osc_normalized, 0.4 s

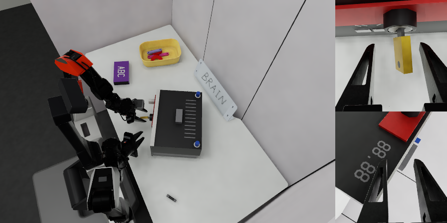R 209 -102 138, 81 44 -39, 11 53 84, 25. L 264 13 103, 66 -31 -68, -50 -86 -10, 46. Camera 107 -571 1157, 23 45 -86, 90 -45 0

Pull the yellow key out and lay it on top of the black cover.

[0.000, 0.000, 0.000, 0.000, 0.000, 0.000, 0.50, -0.009, -0.014, -0.008, 0.293, -0.174, -0.009, 0.11]
